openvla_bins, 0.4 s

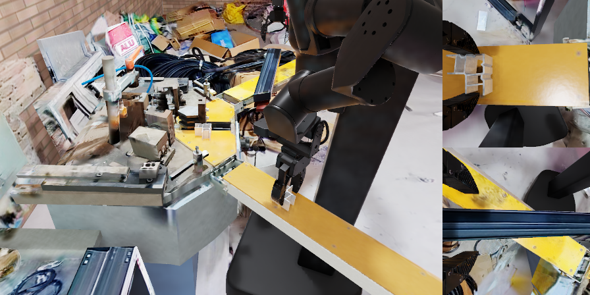R 276 -536 1555, -7 95 31, -97 -13 20, 95. L 185 134 850, -1 80 60, 72 -42 56, 62. Camera 643, 1 -80 -60

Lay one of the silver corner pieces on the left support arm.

128 128 128 128 128 128 230 128 133 131 128 128 128 109
